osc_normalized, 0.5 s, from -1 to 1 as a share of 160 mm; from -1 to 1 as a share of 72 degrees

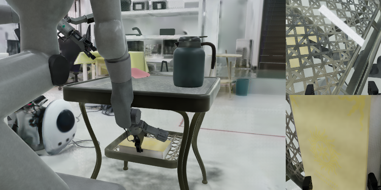R 376 -224 69, 73 2 -69, -69 3 -73, 70. L 340 3 483, 7 -76 -64, -72 -48 49, 70. Camera -695 -595 500, 93 32 -18, 33 -95 0

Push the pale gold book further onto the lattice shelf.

[-0.140, -0.004, 0.017, -0.006, -0.017, 0.001, -1.00, 0.000, 0.000, 0.000, 0.000, 0.000, 0.000, -1.00]
